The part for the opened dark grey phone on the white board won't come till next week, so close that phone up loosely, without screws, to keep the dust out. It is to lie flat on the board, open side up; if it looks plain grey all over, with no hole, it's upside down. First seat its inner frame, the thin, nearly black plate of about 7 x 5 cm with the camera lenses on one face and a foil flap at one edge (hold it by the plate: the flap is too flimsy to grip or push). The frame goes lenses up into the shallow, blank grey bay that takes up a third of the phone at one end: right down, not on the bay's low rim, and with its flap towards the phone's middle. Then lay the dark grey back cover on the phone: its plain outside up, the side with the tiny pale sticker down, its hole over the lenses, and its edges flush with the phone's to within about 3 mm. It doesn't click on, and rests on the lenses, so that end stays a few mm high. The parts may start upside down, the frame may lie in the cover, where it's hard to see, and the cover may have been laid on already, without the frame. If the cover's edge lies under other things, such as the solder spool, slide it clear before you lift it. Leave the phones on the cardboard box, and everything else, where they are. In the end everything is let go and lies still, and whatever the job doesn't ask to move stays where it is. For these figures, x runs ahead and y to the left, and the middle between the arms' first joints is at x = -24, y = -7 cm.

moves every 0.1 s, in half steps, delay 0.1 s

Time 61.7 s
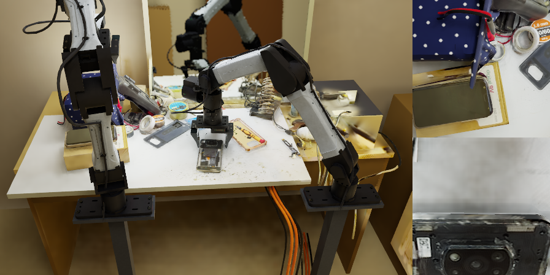C536 R506698512501600497600499494088 L425621509498588547600499506098

R486462511508500507500
R487444513507500505500
R485430514507502502500
R479420522507504502500
R471434525511502507500
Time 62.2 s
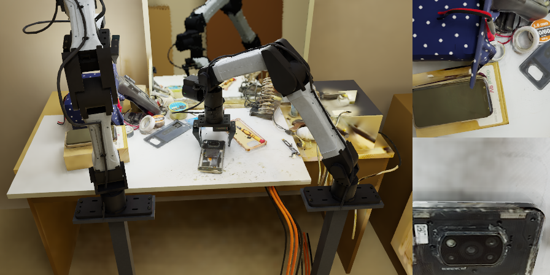C536 R508694511505600494600495494088 L425621509498588547600499506098

R473458524512502509500
R481476518509502505500
R481478518509502505500
R481478518509502505500
R481478518509502505500
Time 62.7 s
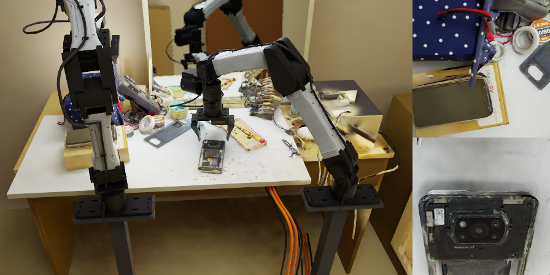C536 R507690512504600495600496494088 L425621509498588547600499506098

R485484514508502504500
R493492508
R497496505
R497498502
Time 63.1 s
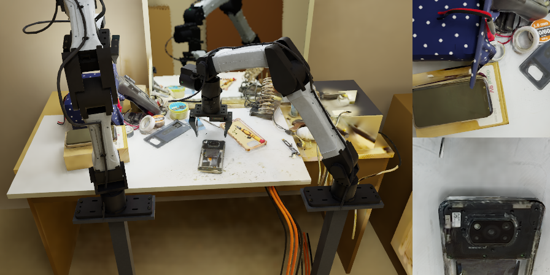C536 R505688514502600498600498493088 L425621509498588547600499506098

hold
hold
hold
R508496497497506510500 L518510504496506501494
R513488497498514520500 L533520507492514503494
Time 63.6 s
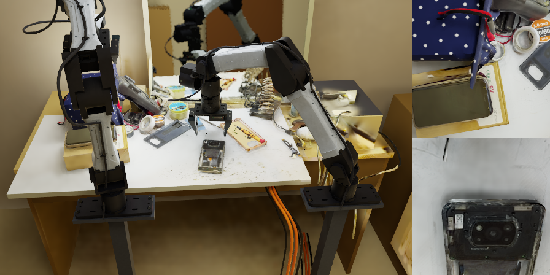C536 R505688514501600499600499492088 L425621509498588547600499505097

R534472491496526541500 L567544514482526506500
R548450490496538556500 L588566518472536509500
R562432485496542572500 L597592523466542512500
R565430479493544582500 L595606524464544516500
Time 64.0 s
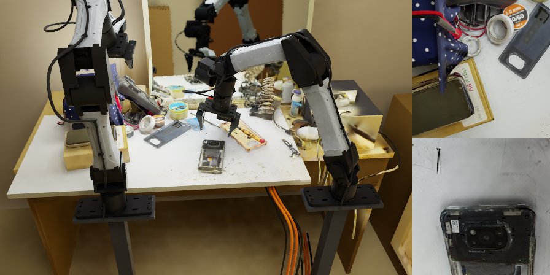C536 R509684516479598505595522479088 L438627511505592539599501486093

R571438470491536586500 L577622524465544517500
R573442463491530589500 L563634525466546519500
R575440459498520591500 L538646519468546517500
R575438456502512593500 L522652516470548516500
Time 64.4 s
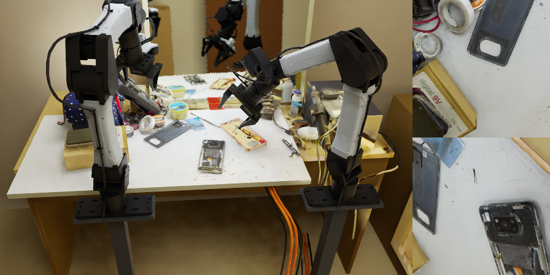C536 R521672518438575523566566464088 L453647516507598520592502461093

R581432454512500590500 L511650511470546516500
R585432449518490585500 L509644508471546515500
R584436445527476570500 L505616503477540513500
R580442440530466555500 L502588499482532509500
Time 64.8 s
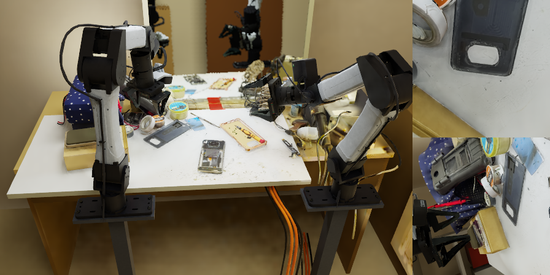C536 R537656520414528542521595479088 L456670520504600505582500442093

R560462440523464536500 L499548496489522506500
R542480440513464520500 L499526496494514505500
R518510448497470510500 L498516494497508505500
R504522459492478503500 L498514494497506505500
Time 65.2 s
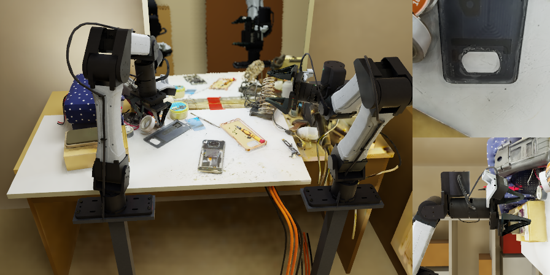C536 R548645517407501537501600502088 L457677520502600500576498435093

R497526467490484500500 L498514494495504504500
R499524473492490499500 L497514492495504504500
R501522479494492499500 L498512494
R502520480494494499500 L498508497
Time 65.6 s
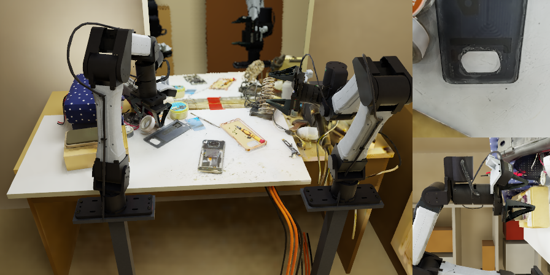C536 R548645514405500531500600500088 L457678520501600499575498433093

R500514484 L499504498
R500508490
R499504496
hold
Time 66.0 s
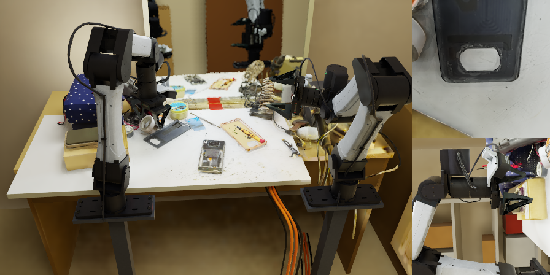C536 R548647512404501528500600497088 L456679519500600498574498433093

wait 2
L500520500
L502540499
L499572493
L500592490
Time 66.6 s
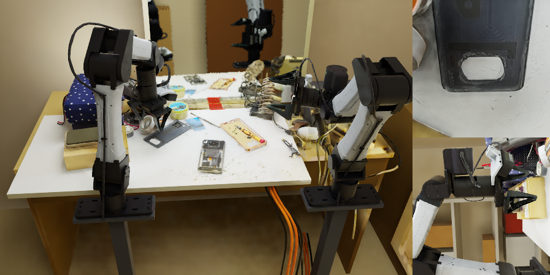C536 R548648512404501528500600497088 L457683520501600500574499433093

L500586487493498501500
L500568487493498501500
L501540494
L500526497
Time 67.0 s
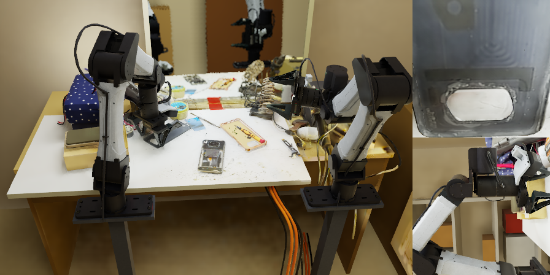C536 R548648512404501528500600497088 L456697519500600498574498433093

L502512499
L502508499
L502508499
L502508499
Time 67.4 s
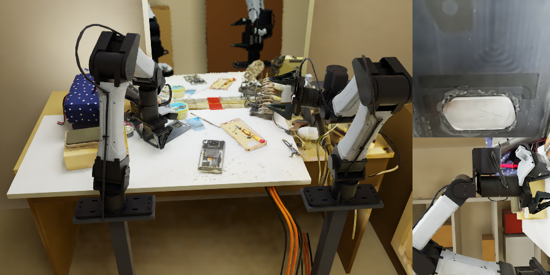C536 R548648512404501528500600498088 L456699519500600498574499433093

L500508500
L500508500
L500508500
L500506500
L500506497
L499506498
L499506498
L500506497
L500506497
L500506497497500500478
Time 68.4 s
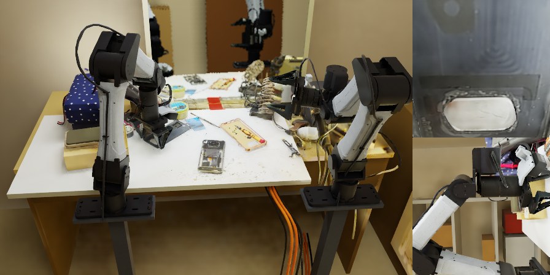C536 R548648512404501528500600498088 L456699519500600498574499433093

L500506497499500498478
L502506493496500498489
L502506493496500498493
L501506494496500498493
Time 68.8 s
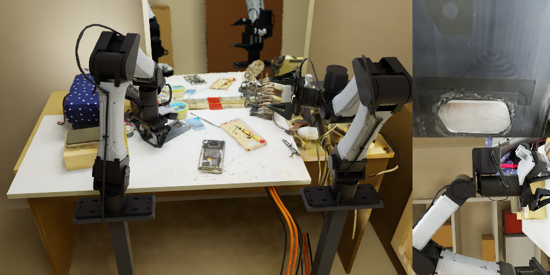C536 R548648512404501528500600498088 L456699520499600499574500433078

L502506496496500498493
L503506495
L503506495
L503506495
L503506495
L503506495
L502506496
L502506496
L503506495
L503506495
L503506495
L503506495
L502506496
L502506496
L502502496
L502498496499500498490
L504496492
L506496485
L507496477
L508496465
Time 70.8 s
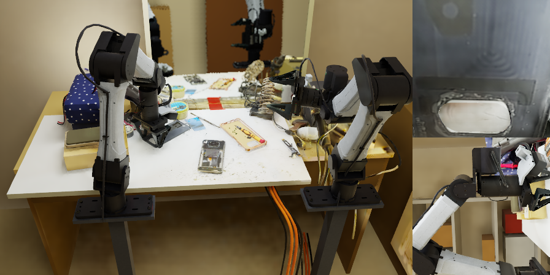C536 R548648512404501528500600498088 L456699519499600499574500433078

L511492459
L512490457
L511472469
L510454477
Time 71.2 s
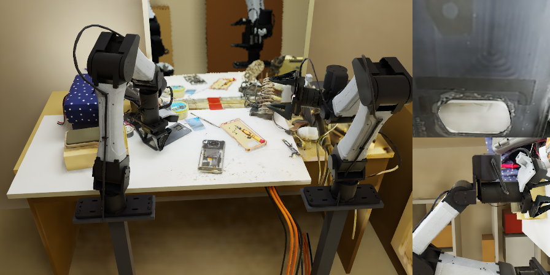C536 R548648512404501528500600498088 L457699515499600499574500432078

L507440487
L507430499508498497490
L508438517515498496490
L511446527519498495490
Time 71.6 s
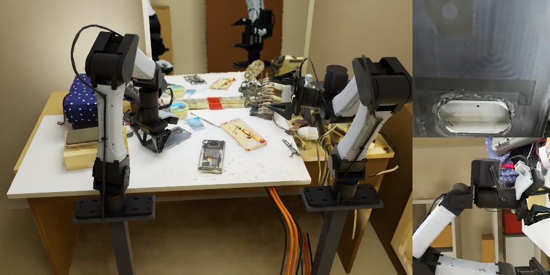C536 R548648512404501528500600498088 L457696509498600491574496433078

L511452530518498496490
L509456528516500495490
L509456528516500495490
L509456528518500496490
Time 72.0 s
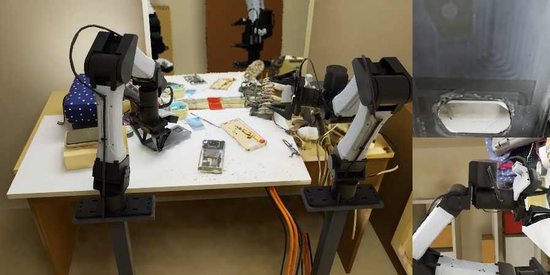C536 R548648512404501528500600498088 L457695509498600492574496433075

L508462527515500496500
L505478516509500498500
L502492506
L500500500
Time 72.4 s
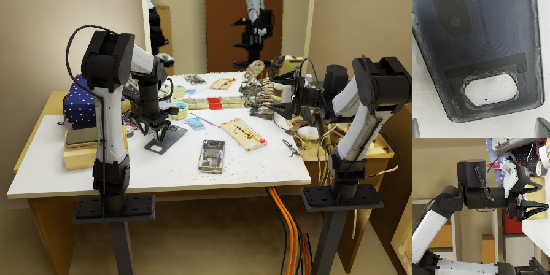C536 R548648512404501528500600498088 L458690512500600499574499432068

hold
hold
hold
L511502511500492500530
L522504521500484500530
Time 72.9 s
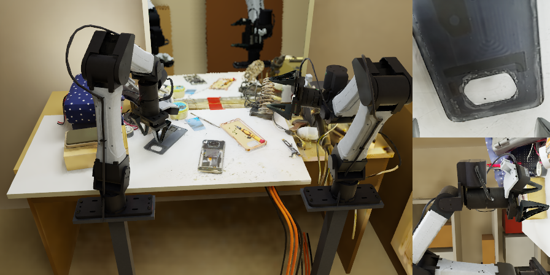C536 R548648512404501528500600498088 L458689512500600499574499433076

L536508536498474501515
L540522538492466503500
L535536531491466502500
L527544525492468503500
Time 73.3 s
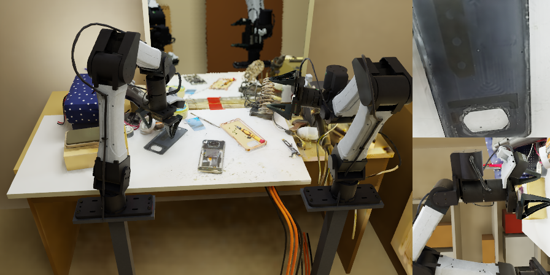C536 R548648512404501528500600498088 L465688519501600502581500441098

L513550510492478503500
L505554503494486502500
L499550498494492502500
L494548489492496503500
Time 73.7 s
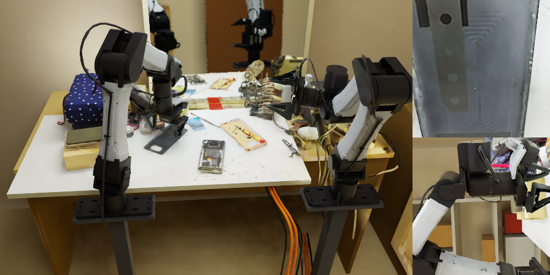C536 R548648512404501528500600498088 L468693522501600501586500450098

L492548483491498505500
L491548479490498503500
L487546474488500504500
L489544473487500505500
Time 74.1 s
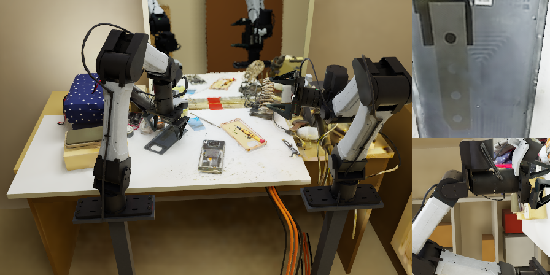C536 R548648512404501528500600498088 L468694524502600503587500451098

L487540474487500505500
L489538476488500504500
L489536476488500504500
L489534476488500504500
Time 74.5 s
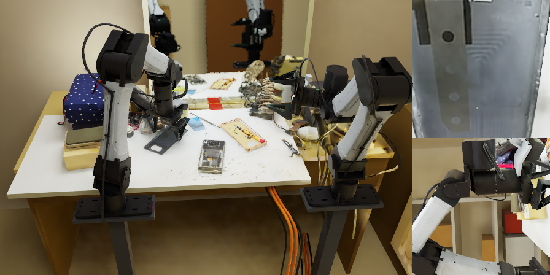C536 R548648512404501528500600498088 L468695524501600502587500451098

L491530479490500503500
L493518488
L496506495
L499506496
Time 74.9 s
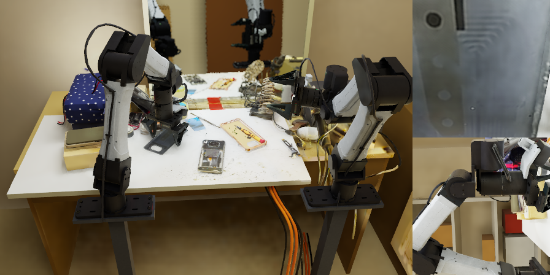C536 R548648512404501528500600498088 L467699521500600498587499451098

L499506496
L499506496
L499506496
L499506496
L498506497
L498506497
L499506496
L499506496
L499506496498500501473
L499506496498500501473
L499506496498500501487
L499506496497500500493
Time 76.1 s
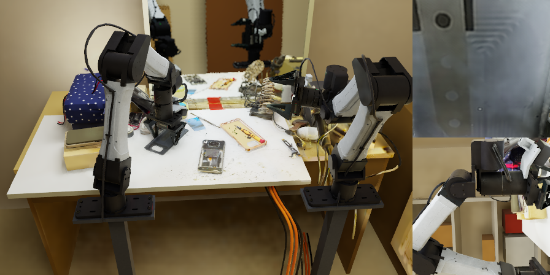C536 R548648512404501528500600498088 L467699521499600498587500451078

L498506494497500500493
L499506496497500500493
L499506496
L501506494
L501506494
L499504496
L499504496
L501504494
L501504494
L501504494
L499504496
L499504496
L501504494
L501504494
L501504494
L502500496500500500490
L505496496
L508490497503500498504
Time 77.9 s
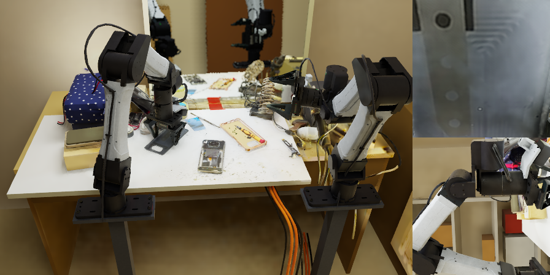C536 R548648512404501528500600498088 L467699521499600498587500451078

L509484498506500498500
L516472498508500497500
L522462498510500497490
L526444495506500498490
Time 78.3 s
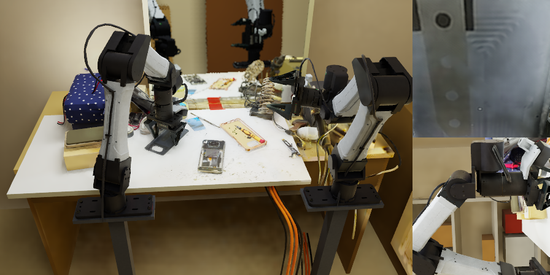C536 R548648512404501528500600498088 L468699521500600499587500451078

L527428492504500499504
L527416502506498498500
L529410521513498495490
L526418536519496492490
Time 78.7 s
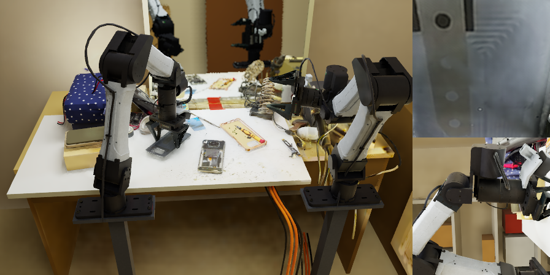C536 R548648512404501528500600498088 L470696514497599490586498450078

L520430538522498493504
L517438535521498494500
L516442533521498494500
L514442535521498494490
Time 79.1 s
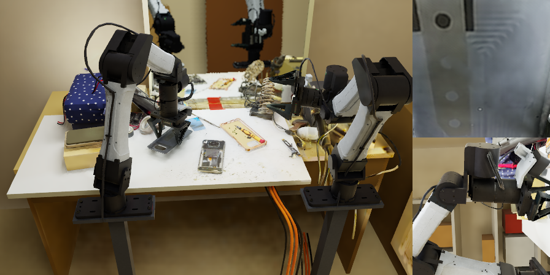C536 R548648512404501528500600498088 L471694514497599490587498450078

L514442535521498494490
L511450530516500495504
L505470516510500497500
L499492506
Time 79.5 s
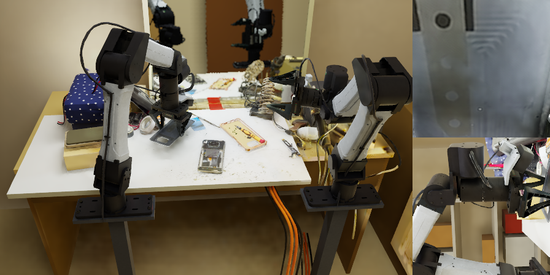C536 R548648512404501528500600498088 L473687518501600498587499451078

L497500500500500503490
hold
L497502500501500502504
L498502501
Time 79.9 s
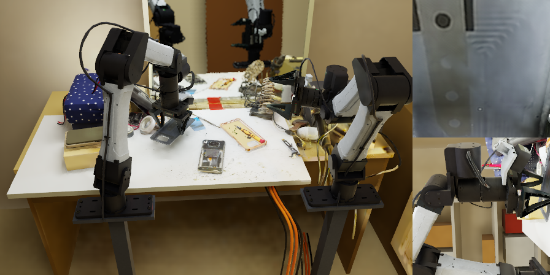C536 R548648512404501528500600498088 L473686518501600498587499451078

hold
R500500500500500500510 L503492498503506495490
R501500502500500500510 L509484495507512489490
R500500500500500500505 L518472494514522479504
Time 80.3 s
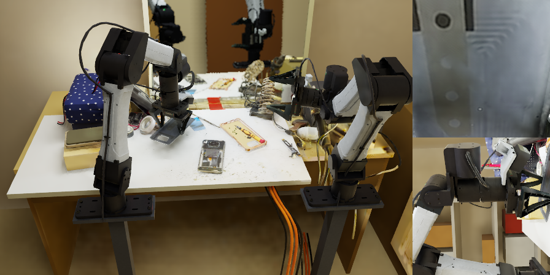C536 R548648512404501528500600498095 L473685519501600500587499450078

L523468487517530474500
L531464478520540467500
L538462478524548463490
L541460475527554463490
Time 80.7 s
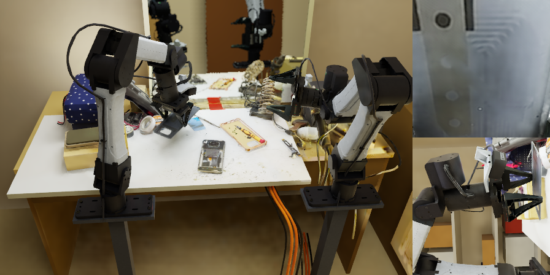C536 R548648512404501528500600498097 L477677520515598514579496439078

L541460475530556464504
L540464474534558466500
L540466474535558467500
L541468471538560470490
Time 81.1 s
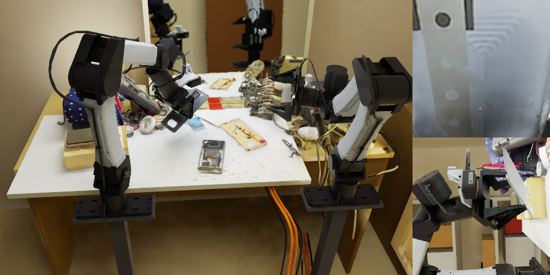C536 R548648512404501528500600498097 L484668519538588528560500420078

L542470472541562471490
R489500506500492500500 L542474472545562473504
R476500511500482500500 L541476471547560476500
R462500520500474500500 L541480468548560477500
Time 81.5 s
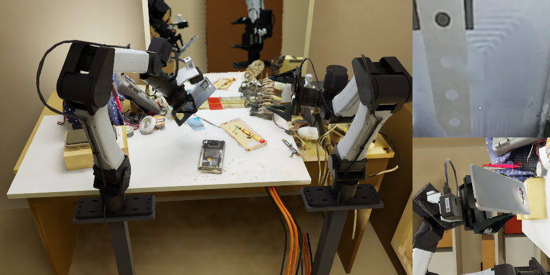C536 R548648513404501528500600497097 L490660518560571537538516409078

R449492519503464500500 L539482469551558481490
R442490517503462500500 L538488468552556482490
R440492514503462500500 L535492467553556484504
R439492510504466502500 L534496466555554485500
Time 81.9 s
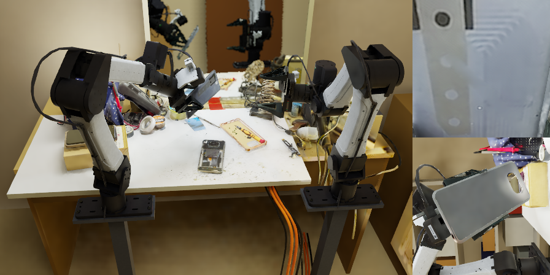C536 R540649517401501513501600496097 L497653516577550540517543411078

R441494508504468502500 L534498466557552486500
R442496504500476500500 L534504466557550488490
R444496503500482500500 L533512464557548491490
R447496501500488500500 L534524466555546492504
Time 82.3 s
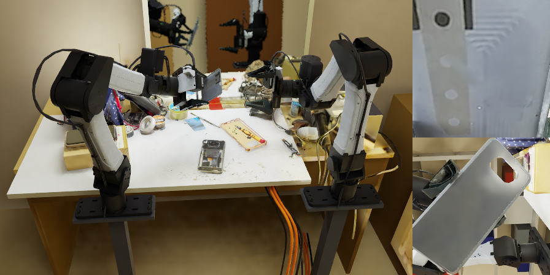C536 R531648518400501499501600498097 L503646515589528536505573432078

R450498504 L533530467555546495500
R467498506 L533534464553544496500
R480500510 L534532463556542497490
R487500513 L530534464552538498490
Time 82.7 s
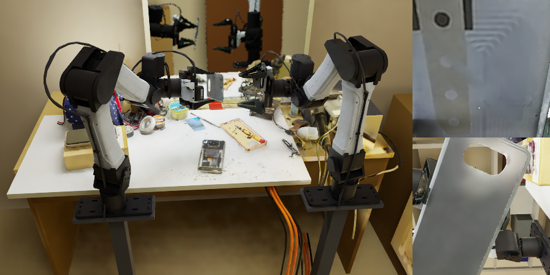C536 R526648516400500494501600498097 L508643514596510525500593464078

R489500511 L527538466547534499504
R489500511 L519538470538530500500
R489500509 L516538472531524501500
R492500506 L510534480518518504490
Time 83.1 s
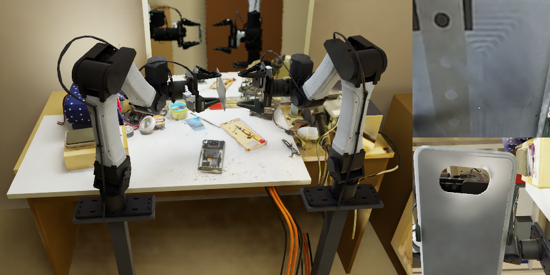C536 R525648517400501494501600498097 L512643511599501513500600493078

R495500504 L505532483507512505490
L503528488501508504504
L503526490497506502500
L501526492497506502500
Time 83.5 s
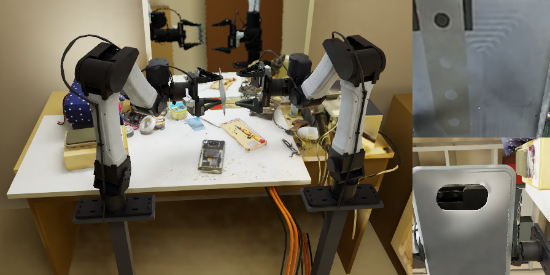C536 R524648518400501494501600498097 L513644510600500509500600500078

L501526492495506504490
L499524493495504504490
L501516494497502502504
L499514496
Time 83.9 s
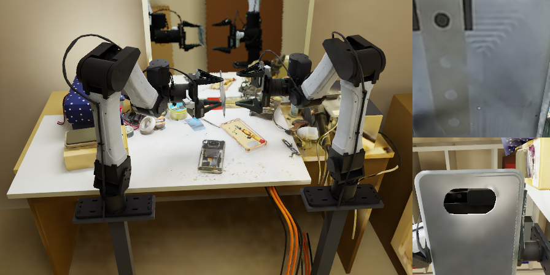C536 R524648518400501494501600498097 L513646509600501507499600500078

L498510497
L499506498497500500490
hold
L500502500500500500504
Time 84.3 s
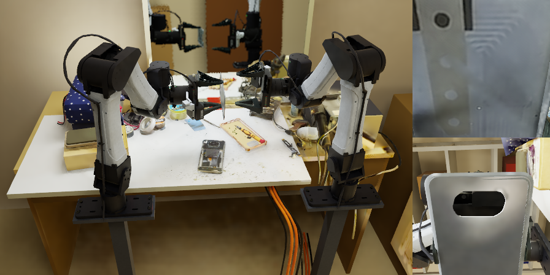C536 R524648518400501494501600498097 L513647509600501506499600499078

hold
hold
L500498500500500500490
R485500497
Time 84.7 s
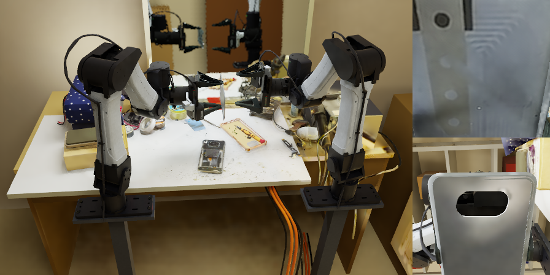C536 R524648518400501494501600498097 L513648509600501506499600498078

R468502495 L500498500500500500504
R449502494
R441504496
R447500501 L500498500500500500490
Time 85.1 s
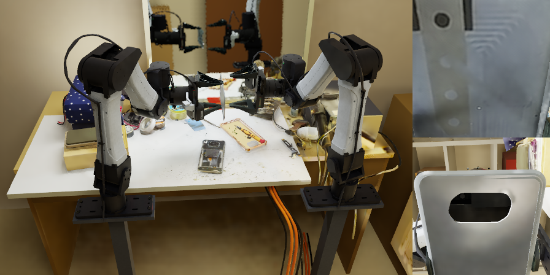C536 R518648516400501492501600498097 L513648509600501506499600498078

R459500506501508502500
R479498512501508502500 L500498500500500500504
R490500510501506502500
R499496508
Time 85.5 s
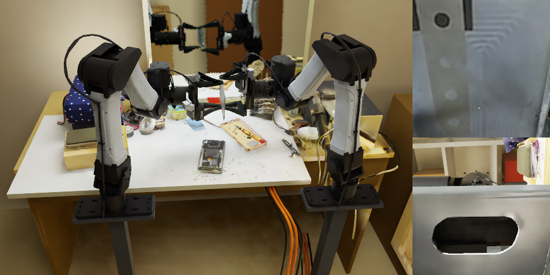C536 R512649516400501493501600497097 L513648509600502506498600498078

R501496504 L500496500502500499490
R500494503
R500496503 L500496500502500499504
R501496502
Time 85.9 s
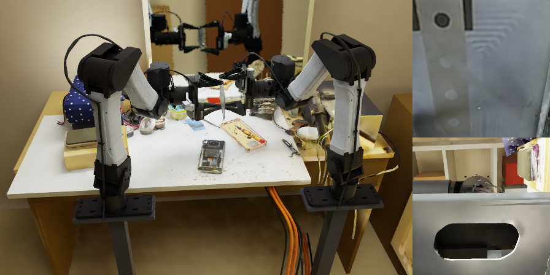C536 R511649516400501494501600498097 L513648509600502506498600498078

hold
L500498500500500500490
hold
L500498500500500500504
